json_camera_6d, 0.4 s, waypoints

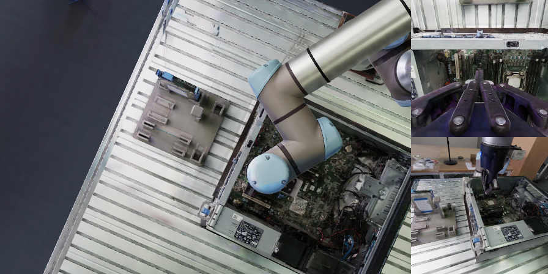R 132 86 1280, 4 6 100, 43 -90 4, 0. Camera 1494, 0 -4 -100
{"arm": {"position": [0.132, 0.086, 1.280], "rotation": [-0.902, -0.427, 0.065, 0.430, -0.902, 0.038], "gripper": 0.000}}

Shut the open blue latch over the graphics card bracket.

{"arm": {"position": [0.076, 0.059, 1.278], "rotation": [-0.871, -0.401, 0.284, 0.429, -0.902, 0.040], "gripper": 0.000}}
